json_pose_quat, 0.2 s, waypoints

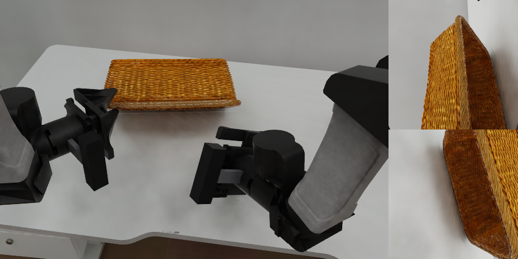R 420 -12 71, 76 55 -34, 50 -18 85, 74. L 440 225 151, 73 -68 -11, -15 0 -99, 43. Camera -41 38 572, 71 4 -70, 9 -99 4
{"right": {"position": [0.420, -0.012, 0.071], "rotation": [0.141, 0.528, 0.625, 0.558], "gripper": 0.074}, "left": {"position": [0.440, 0.225, 0.151], "rotation": [0.235, -0.332, 0.666, -0.625], "gripper": 0.043}}

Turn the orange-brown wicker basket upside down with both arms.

{"right": {"position": [0.432, -0.004, 0.119], "rotation": [0.153, 0.509, 0.612, 0.586]}, "left": {"position": [0.440, 0.224, 0.152], "rotation": [0.246, -0.325, 0.665, -0.625], "gripper": 0.044}}
